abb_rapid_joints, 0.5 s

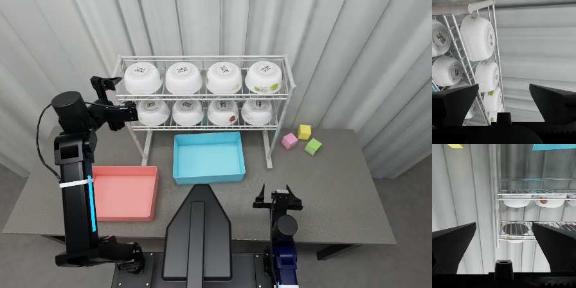R joints -1 3 1 -1 3 -2, 247 -261 285, 99 -6 -10, 6 100 1, 84. L joints 11 81 106 -38 28 96, 407 242 615, 93 -30 -22, 21 -6 98, 83. Camera -119 -47 1142, 55 1 -84, 1 -100 -1
T_ROB_R: MoveAbsJ [-1.1,3.2,0.8,-0.6,2.9,-1.9], vmax, fine, tool0;
T_ROB_R: g_MoveTo 83.6;
T_ROB_L: MoveAbsJ [10.8,80.6,106.0,-38.1,28.3,96.0], vmax, fine, tool0;
T_ROB_L: g_MoveTo 83.1;

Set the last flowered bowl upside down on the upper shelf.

Stop;
